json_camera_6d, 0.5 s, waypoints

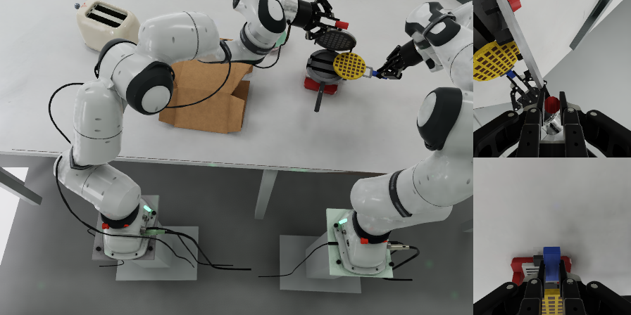R 500 -293 1241, -41 27 87, -29 87 -40, 18. L 310 -427 1139, 90 5 44, 21 -92 -33, 21. Camera 1129, 1 -41 -91
{"right": {"position": [0.500, -0.293, 1.241], "rotation": [0.865, 0.417, 0.280, -0.288, 0.868, -0.405], "gripper": 0.018}, "left": {"position": [0.310, -0.427, 1.139], "rotation": [-0.391, -0.386, 0.836, 0.214, -0.921, -0.326], "gripper": 0.021}}

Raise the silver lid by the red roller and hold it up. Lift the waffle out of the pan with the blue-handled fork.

{"right": {"position": [0.569, -0.268, 1.222], "rotation": [0.870, 0.404, 0.282, -0.275, 0.873, -0.403], "gripper": 0.000}, "left": {"position": [0.304, -0.401, 1.140], "rotation": [-0.400, -0.390, 0.829, 0.223, -0.919, -0.325], "gripper": 0.000}}
